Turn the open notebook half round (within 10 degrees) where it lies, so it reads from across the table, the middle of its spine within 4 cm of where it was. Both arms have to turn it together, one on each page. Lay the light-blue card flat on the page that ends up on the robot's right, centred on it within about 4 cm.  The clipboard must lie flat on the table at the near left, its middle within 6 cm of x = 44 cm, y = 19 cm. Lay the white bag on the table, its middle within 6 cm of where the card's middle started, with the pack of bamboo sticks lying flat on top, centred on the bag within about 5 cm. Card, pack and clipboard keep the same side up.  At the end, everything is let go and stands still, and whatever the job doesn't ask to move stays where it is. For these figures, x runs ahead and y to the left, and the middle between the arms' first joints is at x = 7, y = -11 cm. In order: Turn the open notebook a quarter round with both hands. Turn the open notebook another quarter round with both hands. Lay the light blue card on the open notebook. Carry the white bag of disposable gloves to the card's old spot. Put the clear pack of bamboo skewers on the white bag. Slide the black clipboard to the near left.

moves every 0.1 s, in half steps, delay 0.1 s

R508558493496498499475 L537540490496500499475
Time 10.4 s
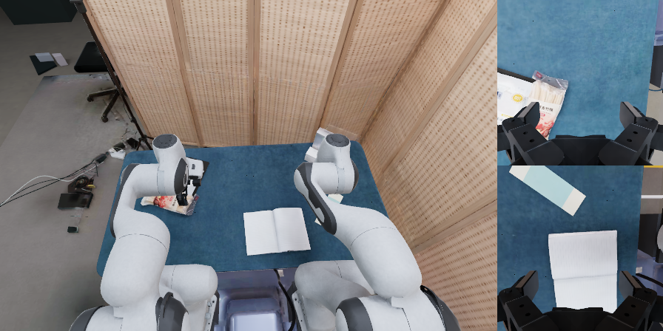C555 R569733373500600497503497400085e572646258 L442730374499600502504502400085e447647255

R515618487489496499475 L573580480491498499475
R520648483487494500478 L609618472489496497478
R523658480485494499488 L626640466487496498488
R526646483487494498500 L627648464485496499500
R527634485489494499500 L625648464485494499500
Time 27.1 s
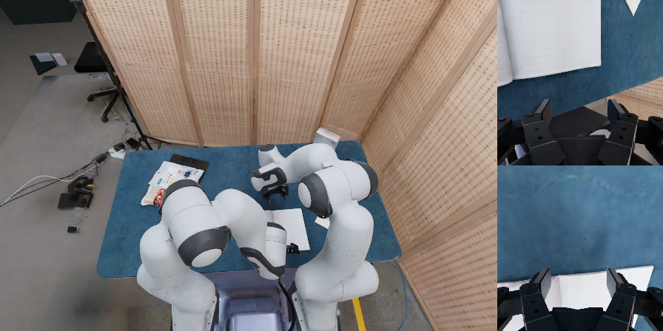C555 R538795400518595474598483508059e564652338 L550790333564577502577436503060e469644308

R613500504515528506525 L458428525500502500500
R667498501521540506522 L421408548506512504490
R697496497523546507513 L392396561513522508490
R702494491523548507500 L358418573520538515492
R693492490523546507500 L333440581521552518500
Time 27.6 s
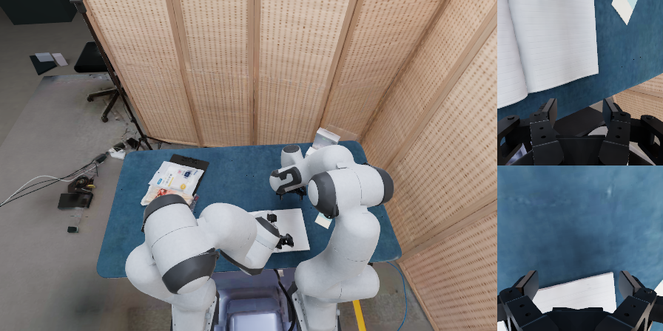C555 R565796402509598482598488483084e571649333 L539778343559581498580441491050e462640295

R685492491523546507500 L322464587522560522500
R680492495523544507500 L324478586520566523500
R678494495523544507500 L333486588518568523500
R680496497523544505500 L344488588520572523500
R624498499516530503500 L350488593520574521500
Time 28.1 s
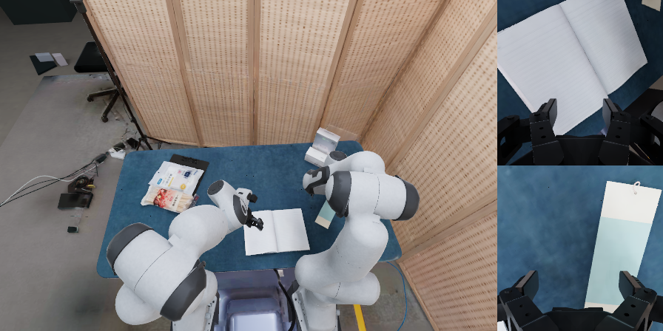C555 R602794401500600496588498453084e581647328 L504774361539592491578462451050e456639283

R565500499507516502500 L355486597520576521500
R514504504503506501500 L357488603518578521500
R490504508 L356492605515578520500
R488504508 L357498607515578520500
R490504508 L355502610513578521500
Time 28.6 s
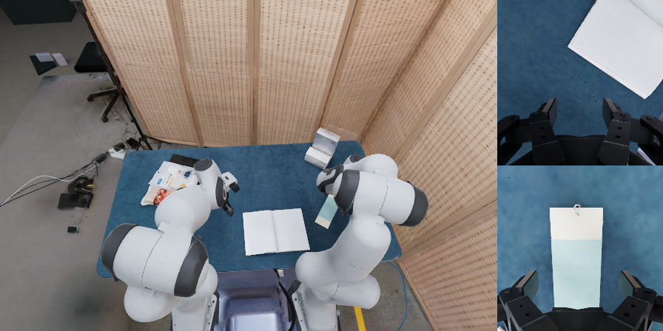C555 R611794400499600500584500446084e584647327 L473771380514599494552487416050e454639289

R494504506 L354504612513578521500
R499504504 L352506617516578522500
R503506501 L400510586511556513500
R504506501 L446514554503534503500
R504506501 L486516528499518498500
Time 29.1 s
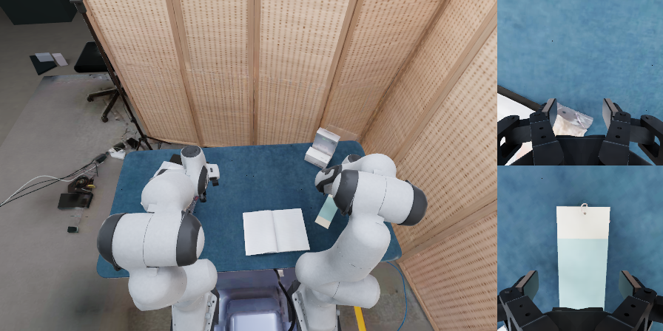C555 R609794401499600500585501447084e584647327 L449769396498600501518501402050e451639298

R504504501 L501514516499512496500
R503504501 L502512512499510496500
L502510512499508496500
L501510510499506496500
L501508508
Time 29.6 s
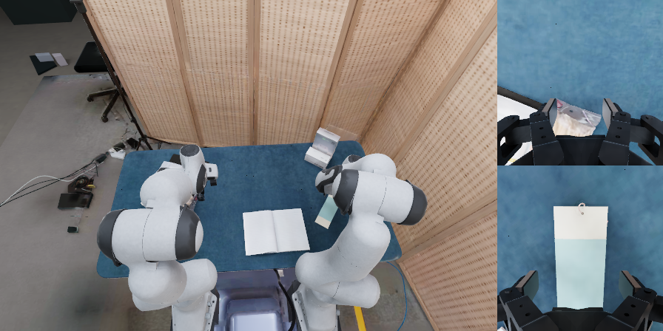C555 R610794401499600500584500446084e584647328 L449771397499600501513501401050e450639301

R501498504 L500506506
R501498504
hold
L504496499
L503496497
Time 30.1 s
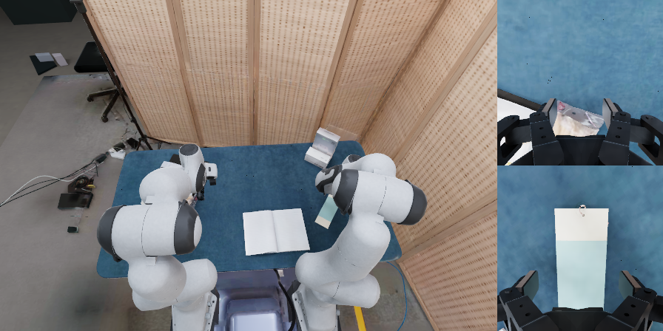C555 R610794401500600500584501446084e584647328 L449772398500600500512500401050e449640303

L501496497
L501496496
L501496496
L501496496
L501496496
L499496496
R502522499 L499496496
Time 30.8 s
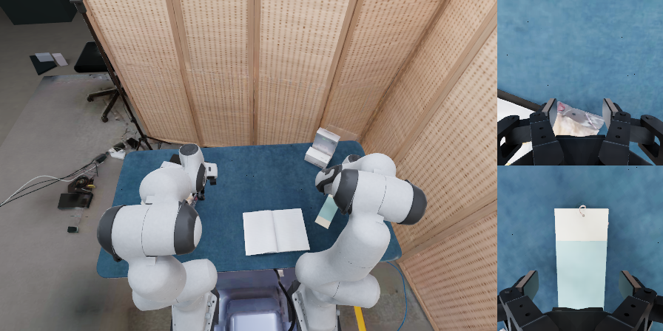C555 R610794401499600500584500446084e584648329 L449772398500600500513500401050e449640303

R506542498 L499496496
R506558500 L499498496
R505568503 L501500496
R506560504 L500502494
R504548507 L500502494
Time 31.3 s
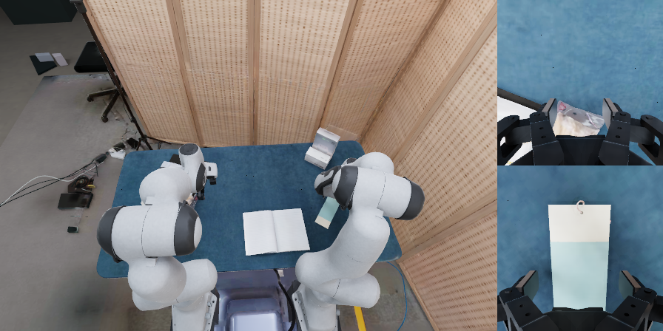C555 R610803400499600499584500446084e586651333 L449771398500600501513501401050e449639303

R504532507 L501502496
R505520509
R504510507
R504506507
R504502505
